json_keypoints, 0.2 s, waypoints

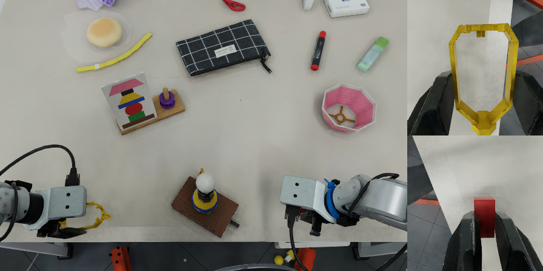R 185 -181 42, 11 23 -97, 91 -41 1, 18. L 236 240 54, -3 -46 -89, -100 5 0, 46. Camera 76 32 671, 43 -7 -90, -15 -99 0
{"right": {"points": [171.9, -209.0, 158.1, 167.9, -173.4, 42.0, 202.3, -188.9, 42.2]}, "left": {"points": [239.1, 294.7, 161.2, 203.2, 241.7, 54.5, 269.0, 238.3, 54.3]}}

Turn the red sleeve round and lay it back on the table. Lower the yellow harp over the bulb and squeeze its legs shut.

{"right": {"points": [177.2, -208.2, 157.1, 179.2, -174.7, 41.5, 198.1, -181.3, 41.6]}, "left": {"points": [239.0, 296.7, 161.4, 231.7, 240.6, 55.1, 251.9, 241.3, 55.2]}}
